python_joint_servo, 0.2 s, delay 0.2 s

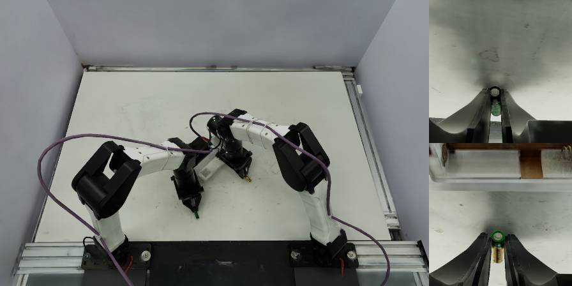R joints 41 127 94 -64 1 -5, 271 -80 12, -7 -8 -99, 71 -70 1, 9. L joints -42 105 59 -50 13 -60, 153 83 11, -20 -9 -97, 32 -95 2, 9. Camera -159 13 945, 51 0 -86, -1 -100 -1
right.servo_j([0.719, 2.212, 1.633, -1.113, 0.019, -0.080])
right.gripper.move(0.009)
left.servo_j([-0.738, 1.827, 1.026, -0.866, 0.219, -1.052])
left.gripper.move(0.009)

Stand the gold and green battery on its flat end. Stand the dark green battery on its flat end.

right.servo_j([0.718, 2.179, 1.755, -1.284, 0.004, -0.074])
right.gripper.move(0.000)
left.servo_j([-0.742, 1.749, 1.130, -1.076, 0.201, -1.049])
left.gripper.move(0.000)
